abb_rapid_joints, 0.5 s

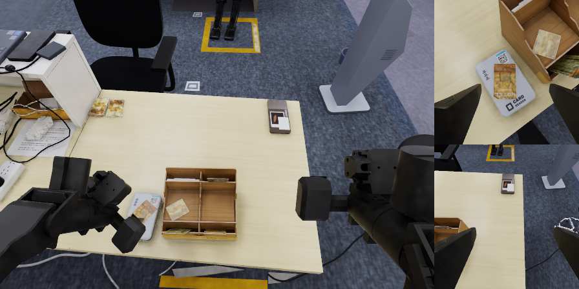R joints 1 70 74 -44 1 0, 355 -250 304, 76 -1 -65, 0 -100 1, 86. L joints -5 91 62 -36 16 30, 361 174 125, 39 -30 -87, -62 -78 0, 76. Camera 156 -41 696, 57 1 -82, 2 -100 0
T_ROB_R: MoveAbsJ [0.5,70.2,73.9,-44.1,1.0,0.2], vmax, fine, tool0;
T_ROB_R: g_MoveTo 85.7;
T_ROB_L: MoveAbsJ [-4.6,90.6,62.0,-36.1,15.7,30.1], vmax, fine, tool0;
T_ROB_L: g_MoveTo 76.4;

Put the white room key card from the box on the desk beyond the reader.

T_ROB_L: MoveAbsJ [-6.7,92.2,64.5,-39.3,14.5,25.0], vmax, fine, tool0;
T_ROB_L: g_MoveTo 76.0;
